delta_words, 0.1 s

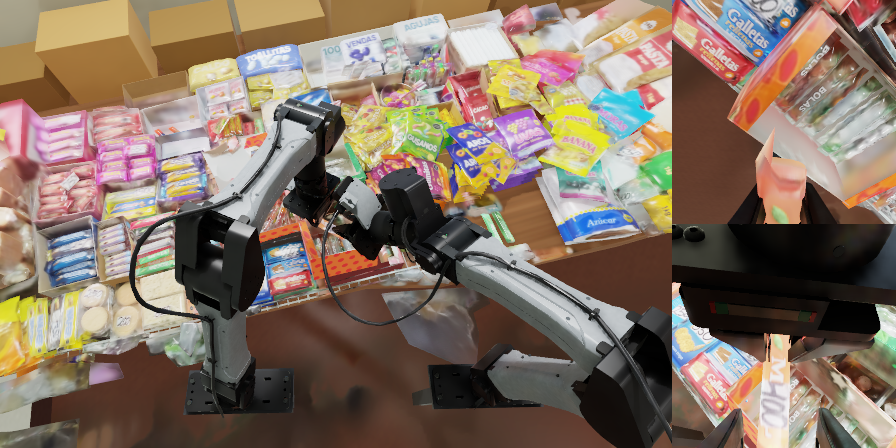R 2 638 321, -68 61 40, 49 -1 87, 35. L -52 677 351, 3 99 -16, 52 12 84, 17. Camera 922, -2 89 45, 100 2 0

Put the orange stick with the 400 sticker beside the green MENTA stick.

R left 3 up 2 away 4 tipaway 1 open 1 L right 1 up 7 away 4 tipaway 1 ccw 1 close 17
